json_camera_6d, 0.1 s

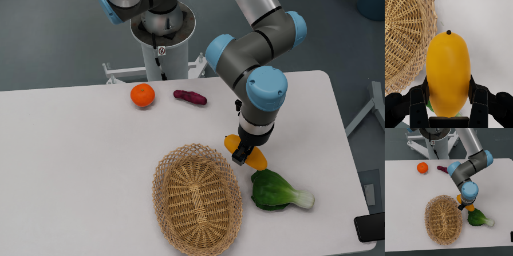R 142 64 932, -1 47 88, 59 -71 38, 52. Camera 970, 2 -46 -89
{"arm": {"position": [0.142, 0.064, 0.932], "rotation": [-0.804, -0.531, 0.268, 0.595, -0.708, 0.382], "gripper": 0.052}}

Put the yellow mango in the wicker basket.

{"arm": {"position": [0.045, 0.110, 0.923], "rotation": [-0.663, -0.669, 0.336, 0.749, -0.584, 0.314], "gripper": 0.012}}
